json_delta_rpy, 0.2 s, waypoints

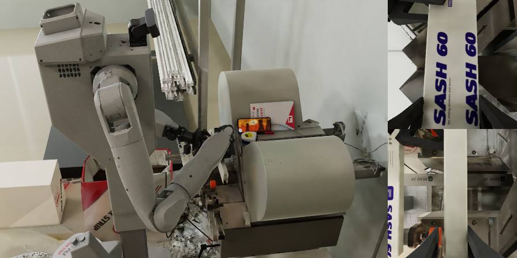R 415 1 157, -1 46 -89, 100 -1 -1, 28. L 405 121 141, 81 -59 -3, -3 1 -100, 56. Camera 68 -1468 1340, 13 82 -56, 99 -15 0

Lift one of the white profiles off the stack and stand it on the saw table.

{"right": {"position": {"x": 2.8, "y": -1.8, "z": 1.2}, "rotation": {"roll": 0.1, "pitch": -0.4, "yaw": 0.1}, "grip": 0.00}, "left": {"position": {"x": 1.5, "y": -2.7, "z": 6.4}, "rotation": {"roll": -0.6, "pitch": -1.0, "yaw": 0.2}, "grip": 0.17}}
